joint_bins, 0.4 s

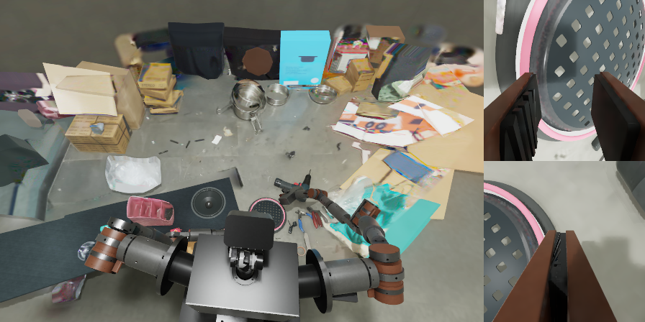R joints -53 69 37 -41 79 34 -40, 574 -204 85, 32 46 -83, 72 -68 -10, 0. L joints -99 -104 154 -57 27 45 -142, 394 -45 76, 45 -37 -81, 62 -52 59, 28. Camera -193 10 1540, 57 4 -82, 9 -100 2

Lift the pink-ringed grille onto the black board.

123 133 133 140 133 121 115 0 128 128 128 138 129 117 127 95
